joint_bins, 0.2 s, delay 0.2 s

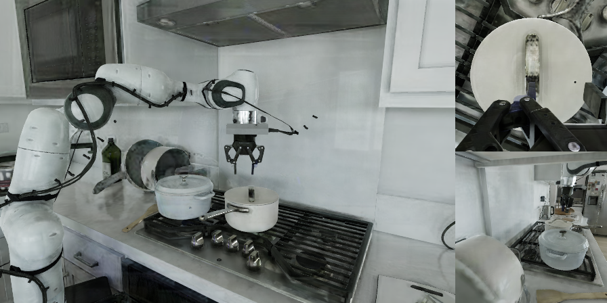R joints 13 14 -22 -81 6 95 -62, 630 -54 254, 0 0 -100, -80 60 0, 55. Camera 72 -816 489, 53 83 -17, 84 -54 0

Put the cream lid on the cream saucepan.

129 124 128 124 127 128 129 161
